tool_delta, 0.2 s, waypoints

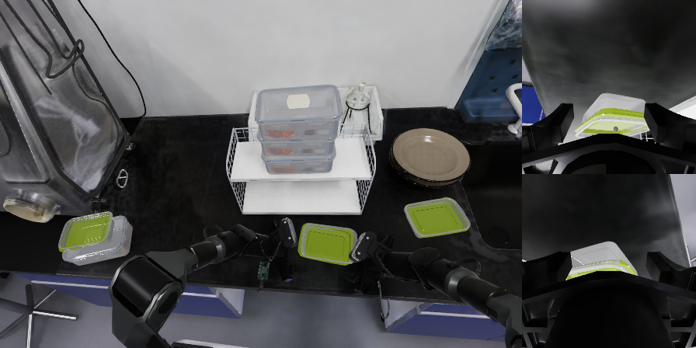R 164 766 265, -46 81 37, -62 2 -79, 85. L 2 769 301, 65 75 14, -19 -1 98, 86. Camera 813, -10 79 61, 99 13 0

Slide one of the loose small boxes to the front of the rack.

R500501505501502499501 L494497507500501500501
